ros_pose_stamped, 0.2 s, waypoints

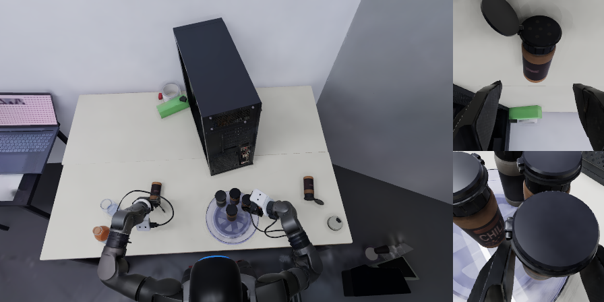R 317 -115 80, 41 71 -57, 87 -49 1, 41. L 350 256 87, 57 -6 -82, 8 100 -2, 61. Camera -9 -25 1117, 47 -2 -88, -6 -100 -1
right_pose: {position: {x: 0.3166, y: -0.1150, z: 0.0796}, orientation: {x: -0.765, y: -0.449, z: -0.400, w: 0.230}}
right_gripper: {position: 0.0406}
left_pose: {position: {x: 0.3497, y: 0.2556, z: 0.0872}, orientation: {x: 0.034, y: 0.954, z: -0.019, w: 0.299}}
left_gripper: {position: 0.0614}

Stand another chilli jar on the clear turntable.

right_pose: {position: {x: 0.3148, y: -0.1159, z: 0.0777}, orientation: {x: -0.765, y: -0.449, z: -0.398, w: 0.233}}
right_gripper: {position: 0.0000}
left_pose: {position: {x: 0.3517, y: 0.2600, z: 0.0829}, orientation: {x: 0.036, y: 0.954, z: -0.006, w: 0.299}}
left_gripper: {position: 0.0622}
